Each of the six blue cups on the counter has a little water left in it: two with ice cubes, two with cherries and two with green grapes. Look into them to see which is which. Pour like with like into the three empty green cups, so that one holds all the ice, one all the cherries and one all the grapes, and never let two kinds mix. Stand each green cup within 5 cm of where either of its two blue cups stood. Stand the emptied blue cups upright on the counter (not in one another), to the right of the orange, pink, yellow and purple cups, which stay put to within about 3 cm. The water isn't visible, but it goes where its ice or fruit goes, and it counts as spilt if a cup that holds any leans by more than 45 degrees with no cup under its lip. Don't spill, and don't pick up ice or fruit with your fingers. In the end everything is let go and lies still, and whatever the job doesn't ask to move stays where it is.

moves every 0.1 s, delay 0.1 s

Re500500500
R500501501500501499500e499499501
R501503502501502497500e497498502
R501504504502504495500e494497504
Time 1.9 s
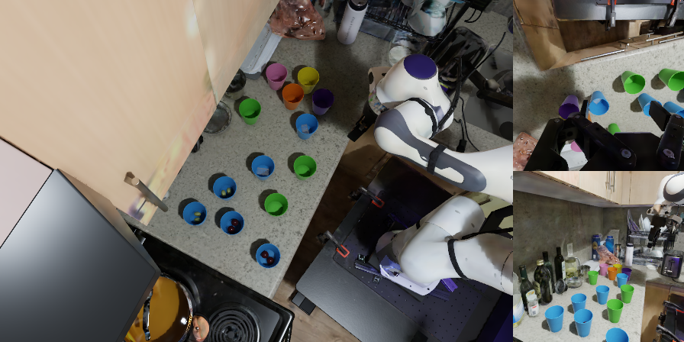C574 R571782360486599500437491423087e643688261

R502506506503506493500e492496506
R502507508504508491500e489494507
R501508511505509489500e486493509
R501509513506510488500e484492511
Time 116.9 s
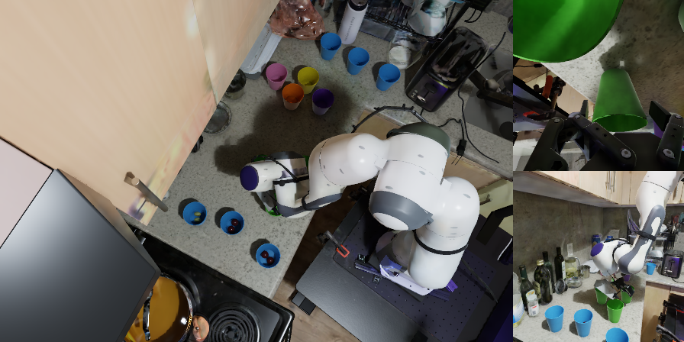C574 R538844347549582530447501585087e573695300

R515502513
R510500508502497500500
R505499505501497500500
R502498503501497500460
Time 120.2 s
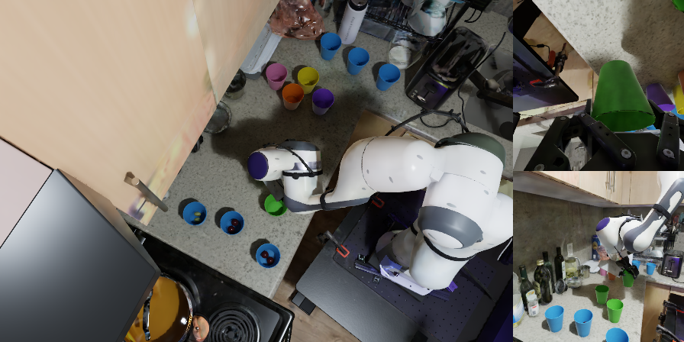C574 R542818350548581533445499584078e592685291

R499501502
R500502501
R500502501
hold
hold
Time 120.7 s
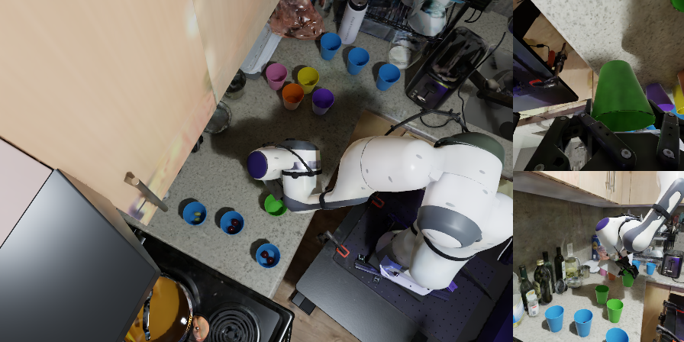C574 R542818350549581533446499584078e591685291

hold
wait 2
R491498499500495500490
R483497497500491500490
R470497494500483500490
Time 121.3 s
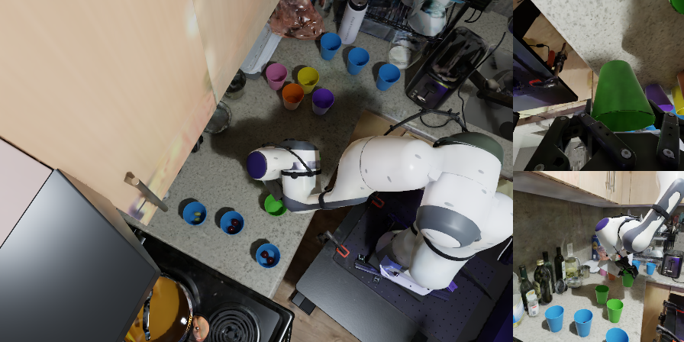C574 R540818350548581533443500582078e591685291

R460498493501477500490
R453500492501473501490
R449501492501471501490
R448502492501470501490
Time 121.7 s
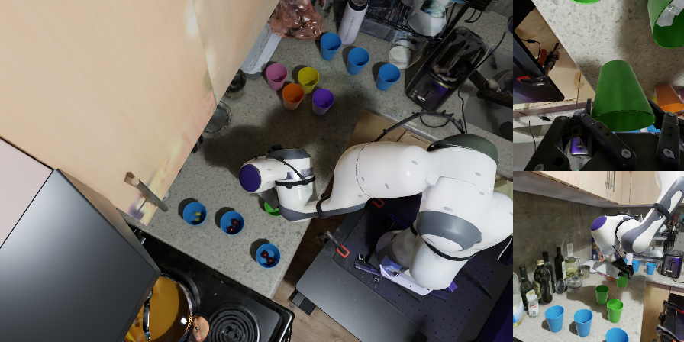C574 R528817346539582542426500568078e589686290

R448502493501470501490
R448503492501470501490
R448503492501470501490
R447503491501470501490
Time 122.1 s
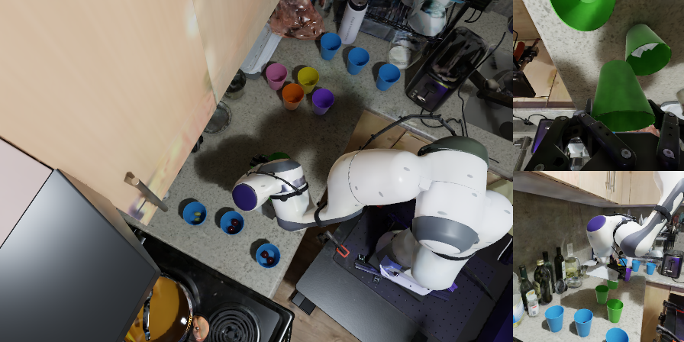C574 R514816343525582552410500544078e586686289

R447503490501470501490
R447503489501470501490
R447503488501469501490
R447503487501469501490
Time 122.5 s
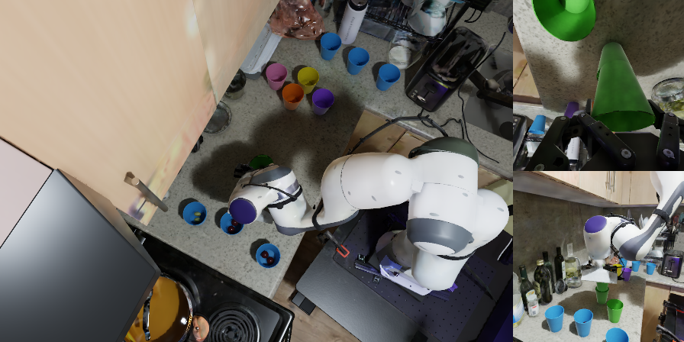C574 R499816340509582557401500517078e583688289

R447503486501469500490
R447503486501470500490
R447503485501470500490
R449506485500471501490
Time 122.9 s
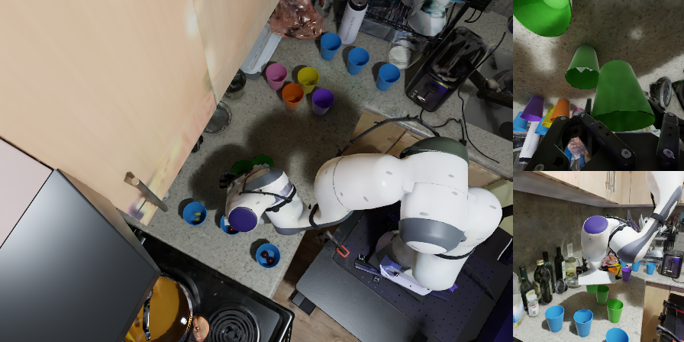C574 R484816337493582557401500488078e580689290

R451508485500472501490
R462518487500478501490
R471527490500483500490
R482539493500489500490
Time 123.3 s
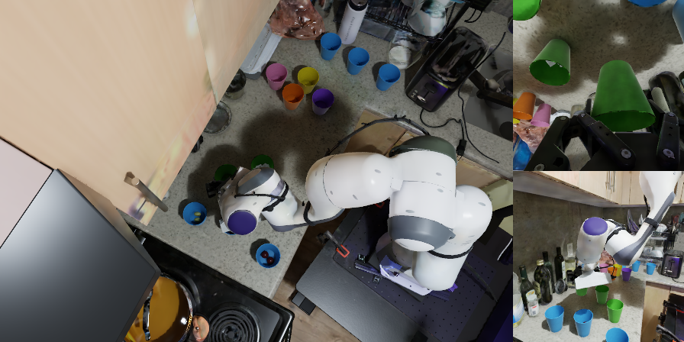C574 R473819334481581555406499467078e574692292

R489547495500492500490
R493548496499495501490
R494540496499497502490
R494533495499498503490
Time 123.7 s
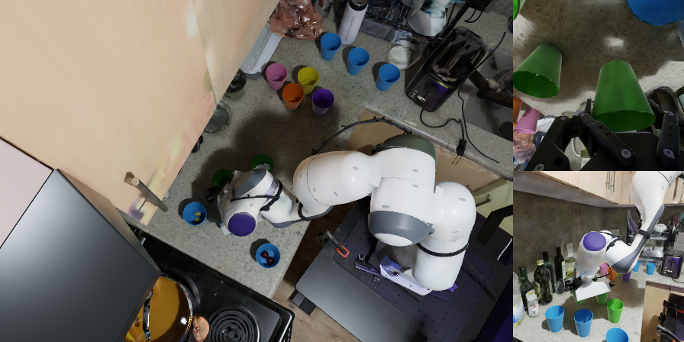C574 R472831334480582554407502462078e568697294

R493527494500498503490
R494523494500498503490
R495520493499498503490
R496517493499499503490
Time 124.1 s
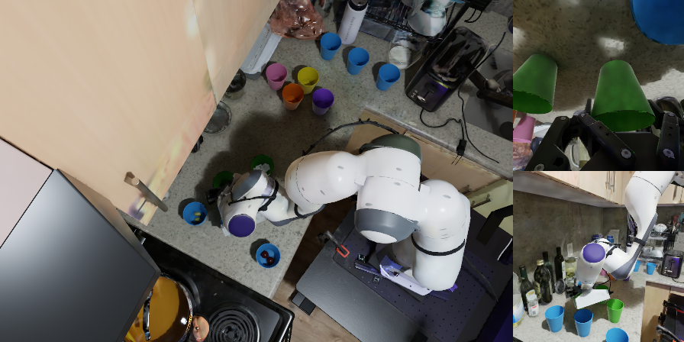C574 R471838334479582554407502462078e563701296

R497515494499499503490
R497514494499498503490
R497514493499498503490
R498514493499498503490
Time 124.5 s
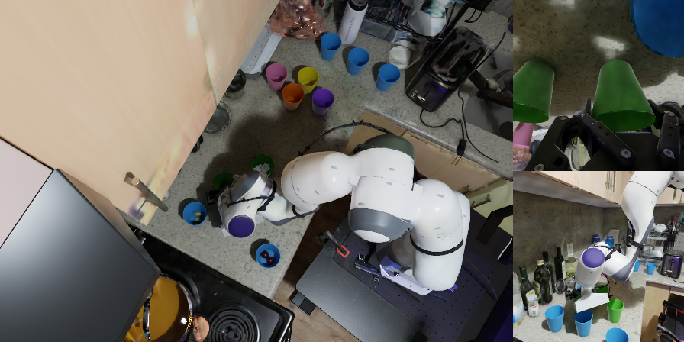C574 R471841334479582554407501463078e561703296

R498512493500498502490
R498509493
R498506493500498502490e498502501
R498504494500498503490e499501501
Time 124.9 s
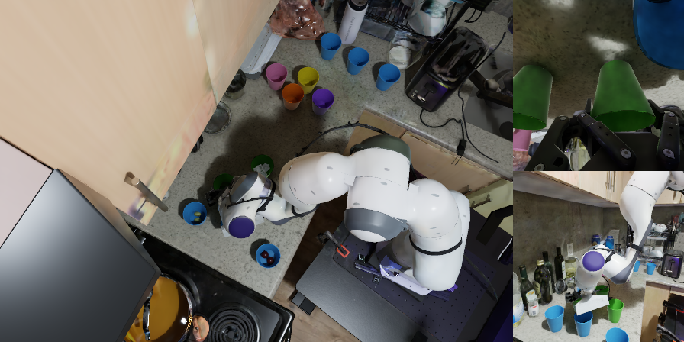C574 R470843334479582554407501462078e560704297

R499503494
R500503495
R501502496
R502501496
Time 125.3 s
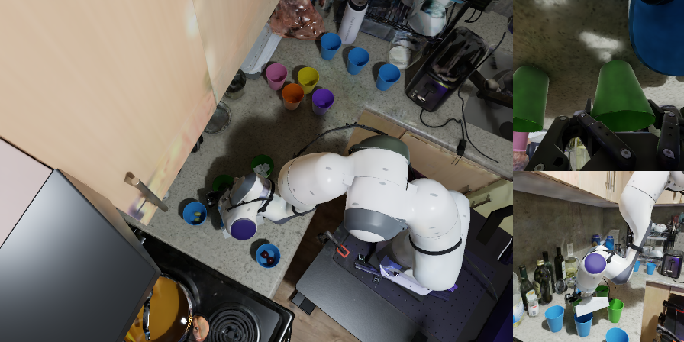C574 R470844333477581554408499461078e559705297

R502500497
R502500498
R503500499
R503500499
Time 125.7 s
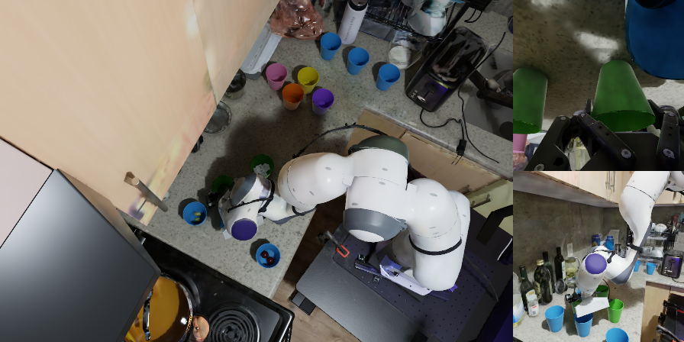C574 R470844333476581554408499461078e559705297

R503500499
R503500499
R503500499
R503500499
R503500499
R502500500
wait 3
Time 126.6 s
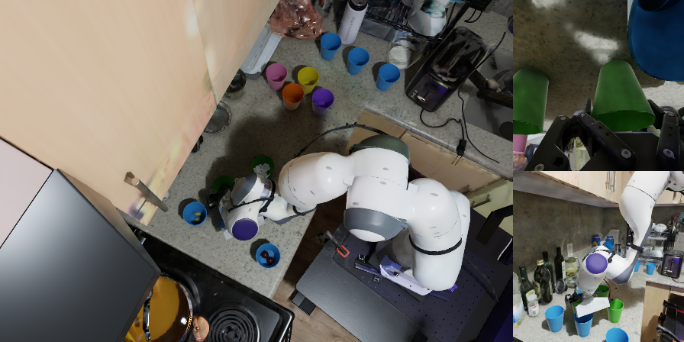C574 R470844332476581553408499461078e559705297

hold
R500500501500500499514
R500500501500500499510
R500500501500500499510
R500499501500500500505
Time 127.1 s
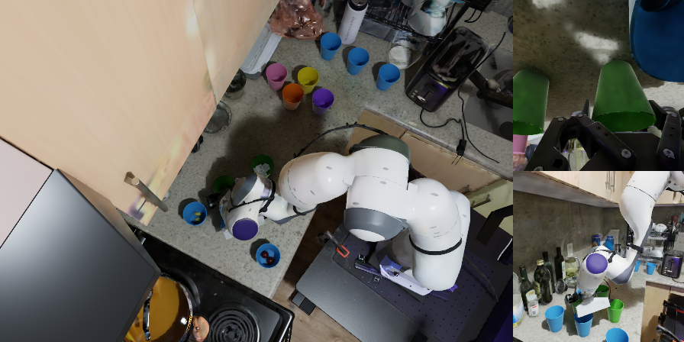C574 R471845332477581553408499461087e559705297

R498498500
R497498500
R497498500
R497498500
R497498500
R498499500
R498499500
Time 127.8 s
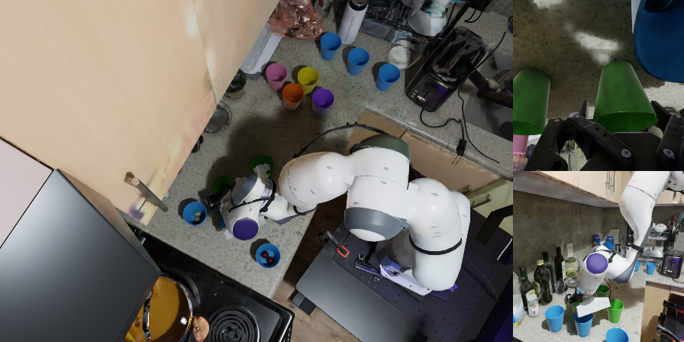C574 R471844332476581553408499461087e560704297

R499490498
R501481495
R502468491
R506459489
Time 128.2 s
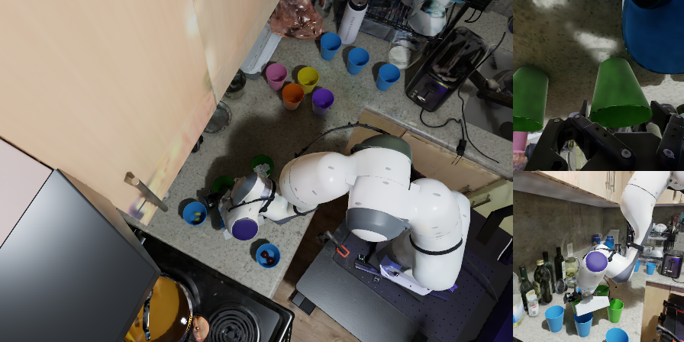C574 R469841331475581553408497461087e562702296

R507455486500498498500
R508454485501497498500
R504464481502495497500
R500475477502493497500
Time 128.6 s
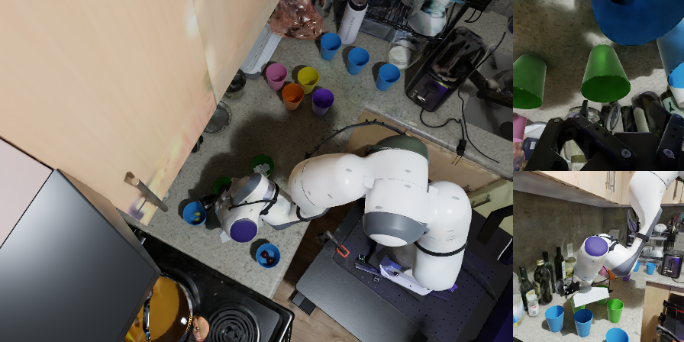C574 R467827326472581551410496457087e567697293

R494489471502490497500
R488498467502489497500
R484505463502487497500
R480508464502487497500
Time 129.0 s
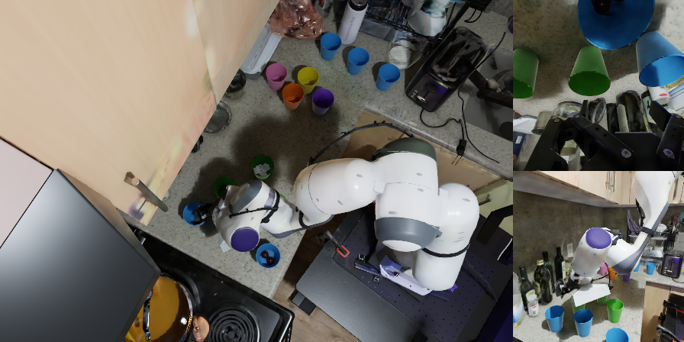C574 R463824316468581548415497448087e570695291

R482509474502490498500
R481513479501491499500
R481516484501491499500
R482518485501491499500
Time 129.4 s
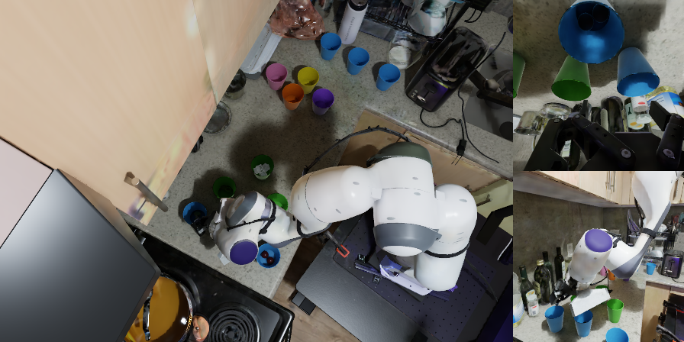C574 R459825308464582545420498440087e568696289

R483518486501492499500
R486515490501494500500
R487513491502495500500
R488512492502496500500
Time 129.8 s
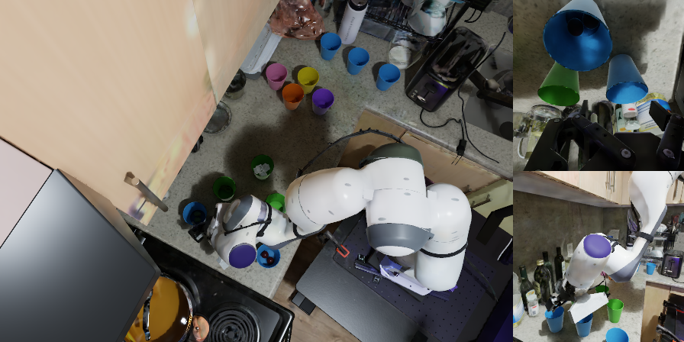C574 R457828305462582543423498436087e565698290

R488512492501496500500
R489512492501496500500
R489512492501496500500
R489512493501496500500
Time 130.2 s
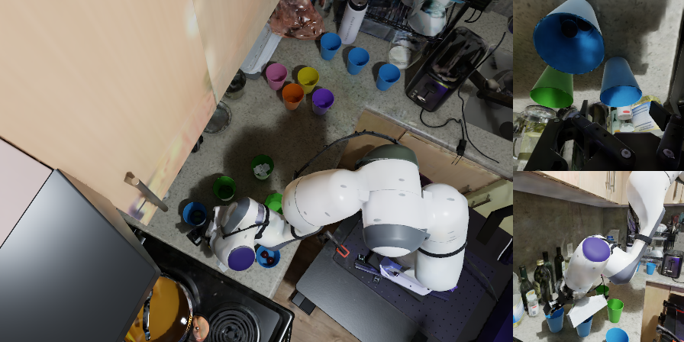C574 R455829303461582542425499434087e564699289

R491511494501497500500
R492509496
R493508498
R494507499
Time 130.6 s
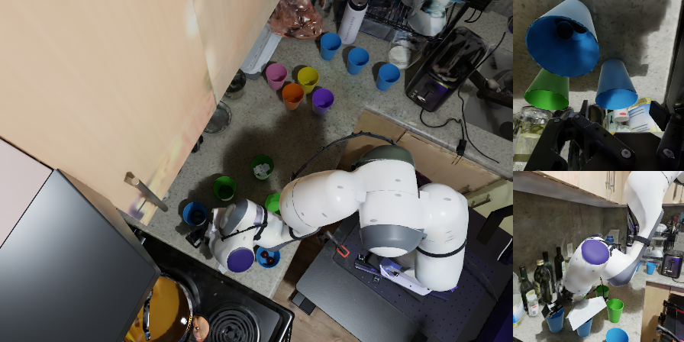C574 R454830301461582542426499433087e563700289

R494507499
R495507499
R495507499
R497505499
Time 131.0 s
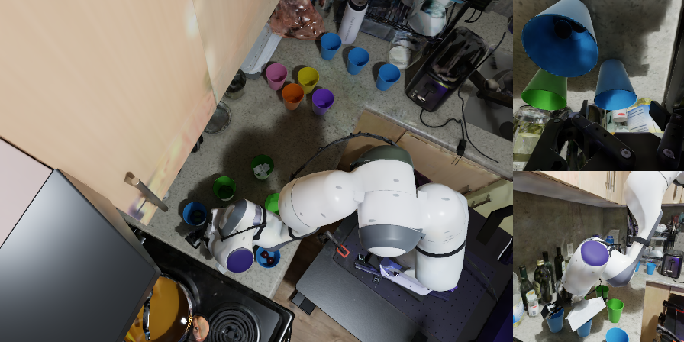C574 R453831301460582542427499432087e562701289

R498502500
hold
R500498502
R501498501
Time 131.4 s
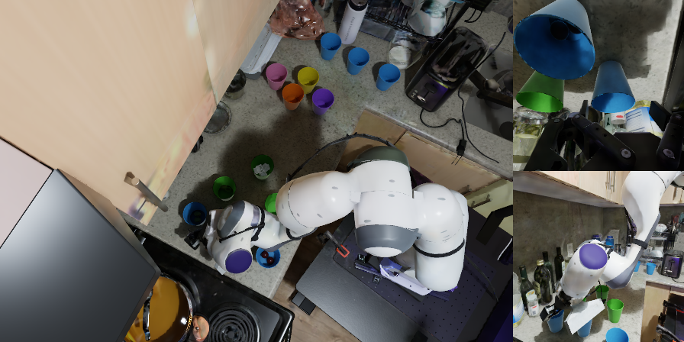C574 R453832301460582542427500431087e561702289

hold
hold
hold
hold
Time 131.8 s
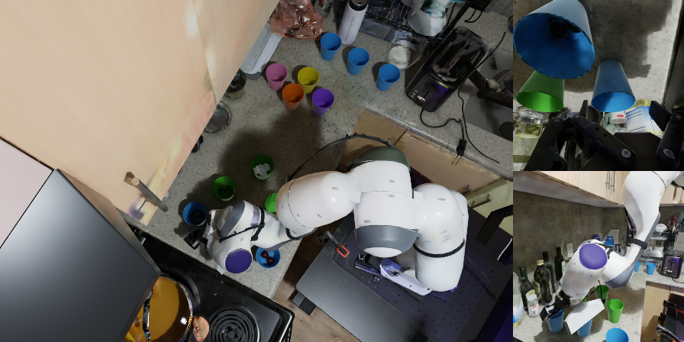C574 R452832301460581542427499432087e561702289

R502499501
R502499501
R502499500
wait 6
R500505502
R497511503
R494519505
R490526506
R487532506
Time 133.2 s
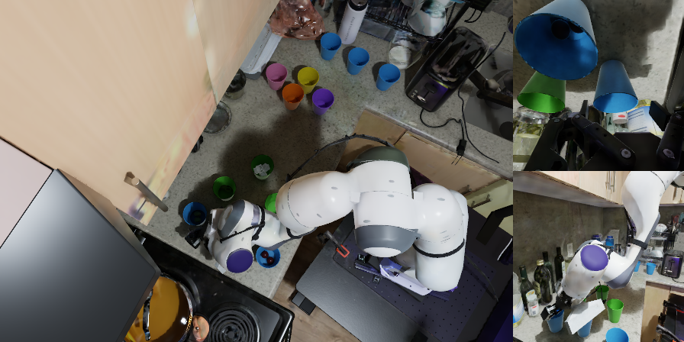C574 R453834302460581543427500432087e560703290

R484534506
R480531508
R477528510
R475521512
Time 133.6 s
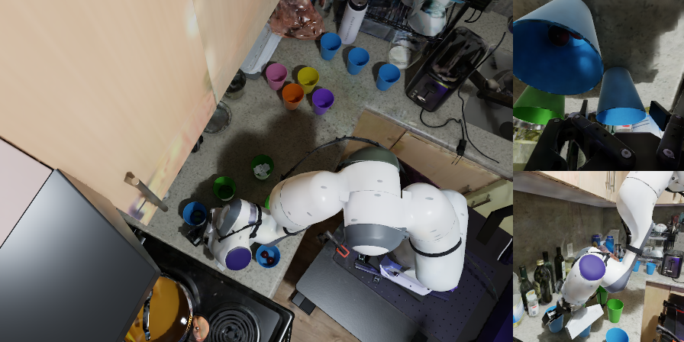C574 R452841305461581543426500432087e556707291

R474516514
R476513513
R479511512
R483510508
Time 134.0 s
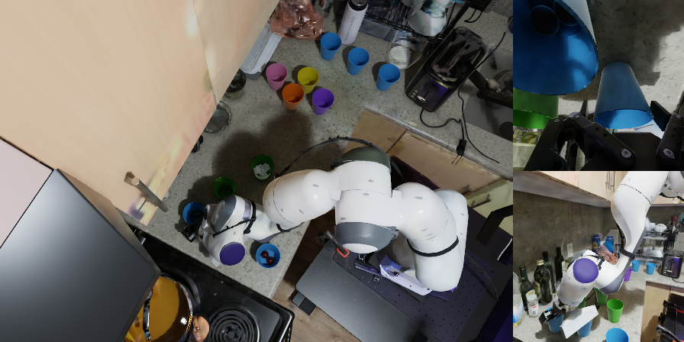C574 R447842308460581544425499433087e553710292

R487510505
R490509503499498499460
R492509502499498499460
R492509502499498499460
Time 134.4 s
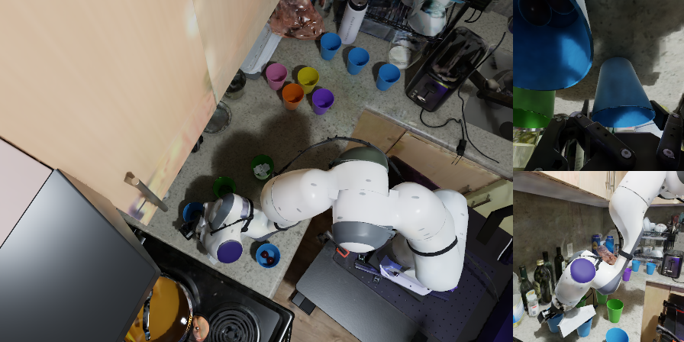C574 R446843309460580544425499433078e552711292

R493509502499498499460
R493509502499498499460
R496509501499498499460
R498509500
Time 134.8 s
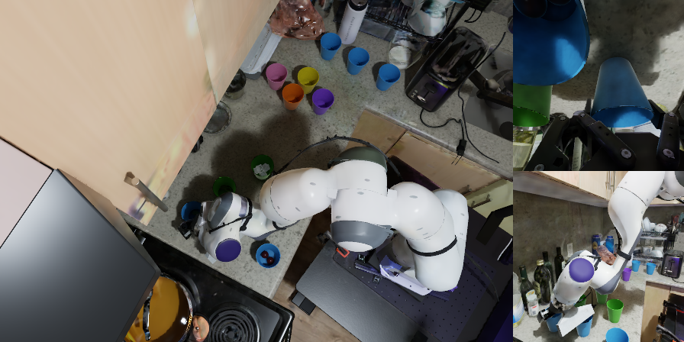C574 R444843310459580543427499432078e552712293

R501509499
R502509498
R502509498
R502501498
R503493498
R504478498
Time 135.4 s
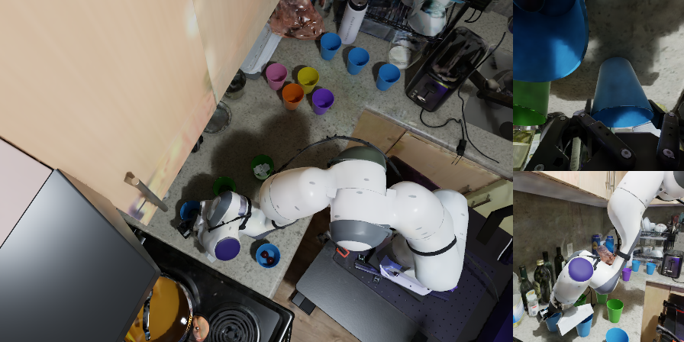C574 R444843310459580543427499431078e552712293

R504464498
R505446498
R508432498
R513431498
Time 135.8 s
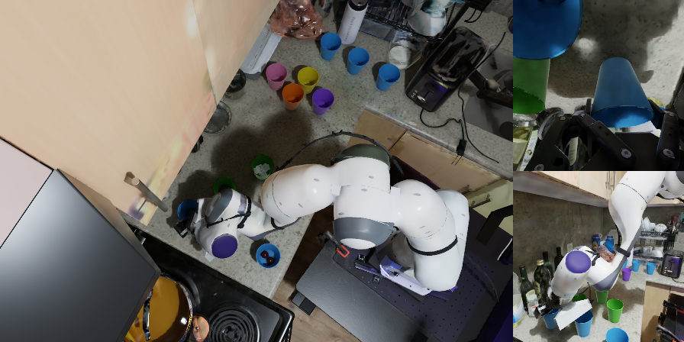C574 R441834310458581541428497431078e555709294

R518435499
R521454499501502497490
R522472500502503497490
R520486500502503497490
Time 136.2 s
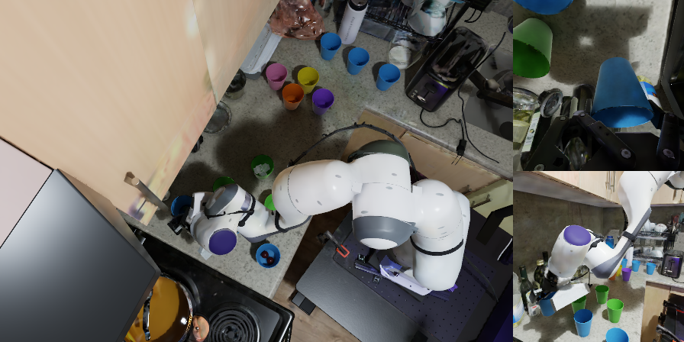C574 R441820310457581540429496430078e561702293

R518493500502503497490
R516494500501503497490
R514492501501503497490
R512491501501502498490
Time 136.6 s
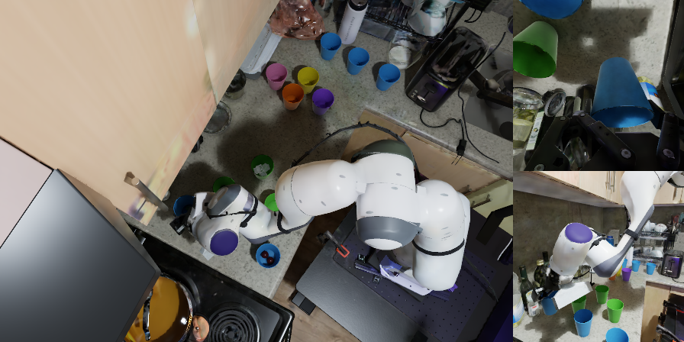C574 R443820309459582540428498431078e563700293

R509491501
R506494500
R503498500
hold
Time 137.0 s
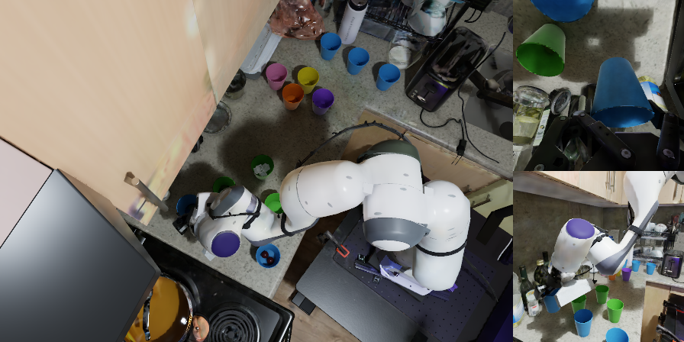C574 R446817310460581542427499432078e565699292

R498502500
R497502500
R497502500
R497502500
R497502500
R497502500
R497502500
R497502499
R497502499
R496501500
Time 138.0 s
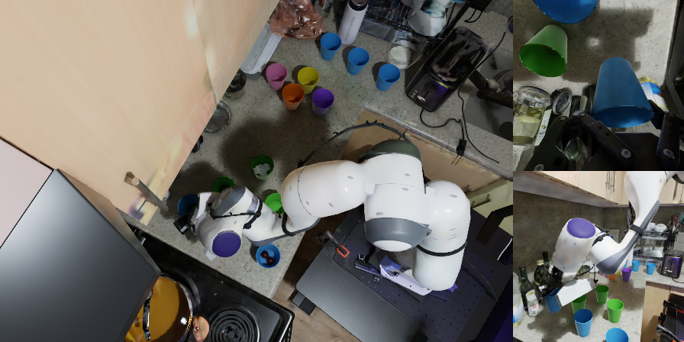C574 R446818310460582542427499432078e565698292

R496500500
R496500500
R498500500
hold
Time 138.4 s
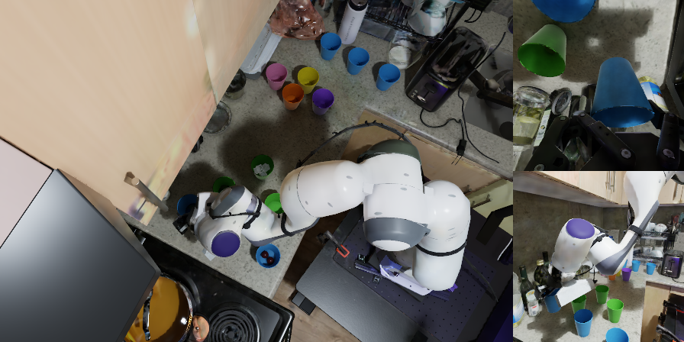C574 R445818310460582542427499432078e565699292

hold
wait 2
R507499502498502498490
R514498504496504496490
R526497509492508493490
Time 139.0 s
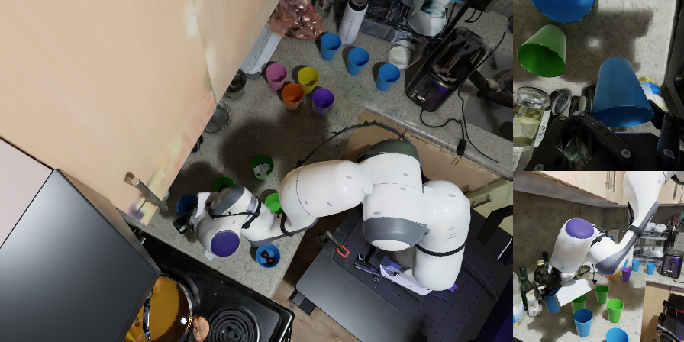C574 R446818310462583541426499433078e565699293

R537496513490510491490
R548494516488512489490
R555492516486513487490
R559492515485514487490
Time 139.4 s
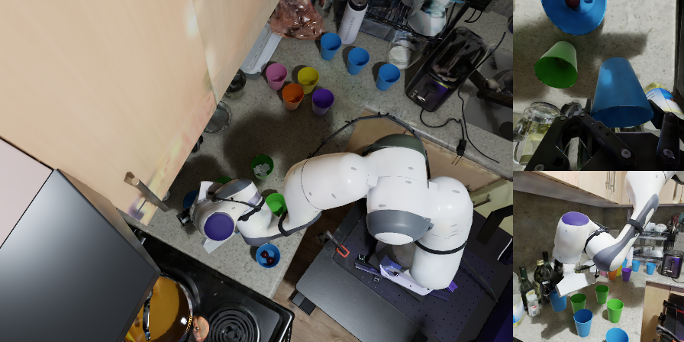C574 R453819314473591532419497442078e568697295

R561493514484514487490
R557495511484514487490
R553497508483514487490
R542498503482514488490
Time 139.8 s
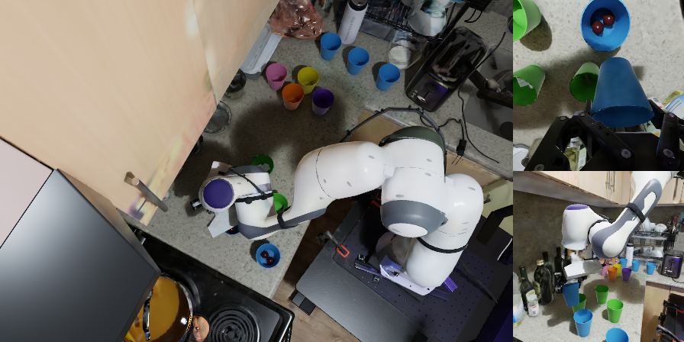C574 R466818319488598516411497455078e574694298

R532499499481515489490
R521500496481515490490
R510500495480515491490
R502502494479515492490
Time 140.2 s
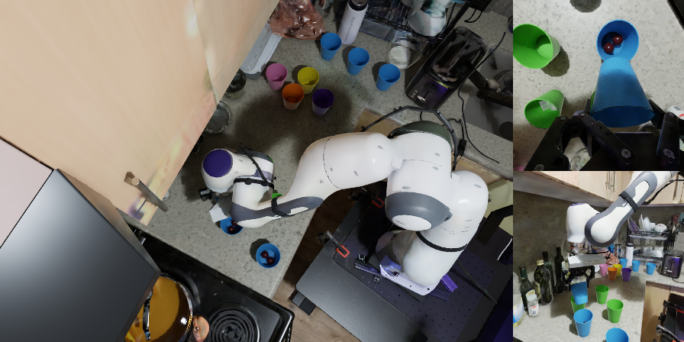C574 R474818319498600498405497469078e576694302

R498505494478515492490
R496508495477515493490
R495510495477515493490
R494511495476514494490
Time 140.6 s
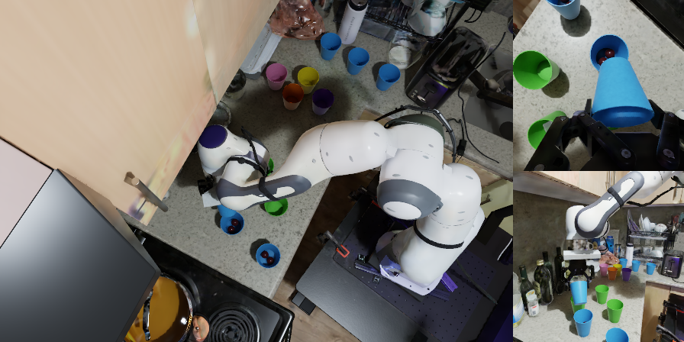C574 R473820319501597476401497484078e574698308

R494512493476514495490
R494512492476515496490
R494513492476515497490
R495512492475514497490
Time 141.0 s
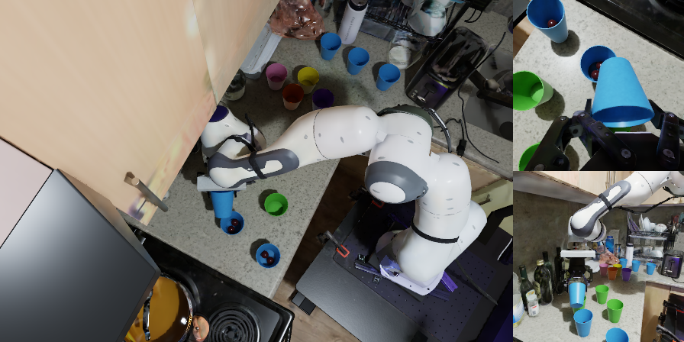C574 R471824318497589455400497500078e571704317

R496511493474512498490
R497508494473509499490
R498506496472507499490
R499502498471504500490
